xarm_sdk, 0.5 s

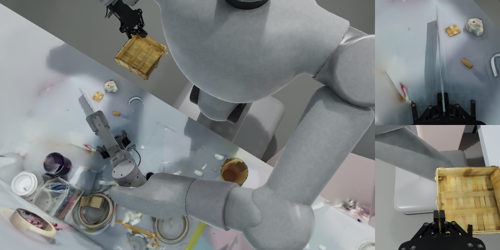R -75 -313 63, 3 70 -71, 100 -4 0, 2. L 254 -220 19, -31 -64 -71, -90 44 0, 2. Camera 356 102 952, -26 -15 -95, -50 86 0
right.set_servo_cartesian([-75.4, -312.9, 62.7, 179.7, -44.8, 88.2])
right.set_gripper_position(22)
left.set_servo_cartesian([254.1, -220.2, 18.7, -179.9, -45.0, -115.9])
left.set_gripper_position(23)

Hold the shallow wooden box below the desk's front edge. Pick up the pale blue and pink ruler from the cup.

right.set_servo_cartesian([-75.3, -312.6, 62.8, 179.9, -44.8, 88.1])
right.set_gripper_position(0)
left.set_servo_cartesian([251.6, -220.7, 8.0, -180.1, -44.9, -116.0])
left.set_gripper_position(0)
